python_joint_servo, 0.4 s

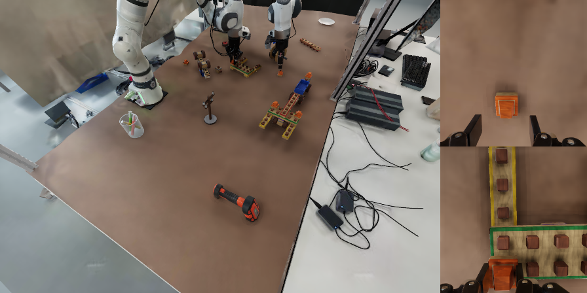R joints 39 29 21 -116 -17 143 -5, 300 -8 56, 1 0 -100, 97 -24 1, 31. L joints -33 46 -9 -84 23 136 115, 605 80 72, 20 5 -98, -21 98 0, 54. Camera 821 -1087 765, -29 48 -83, 87 49 -2
right.servo_j([0.672, 0.509, 0.364, -2.026, -0.294, 2.492, -0.092])
right.gripper.move(0.031)
left.servo_j([-0.571, 0.802, -0.159, -1.469, 0.399, 2.370, 2.006])
left.gripper.move(0.054)

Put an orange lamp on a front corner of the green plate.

right.servo_j([0.667, 0.497, 0.371, -2.029, -0.285, 2.479, -0.097])
right.gripper.move(0.000)
